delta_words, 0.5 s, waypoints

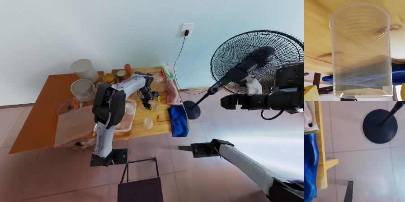R 406 359 190, -2 89 45, 100 -1 7, 94. L 41 569 266, 50 80 -34, 56 0 83, 74. Camera 638, 3 89 46, 100 -3 0

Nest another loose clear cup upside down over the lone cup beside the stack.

R right 0 tipaway 0 open 1 L up 60 away 70 tipaway 26 cw 19 tipright 8 open 1
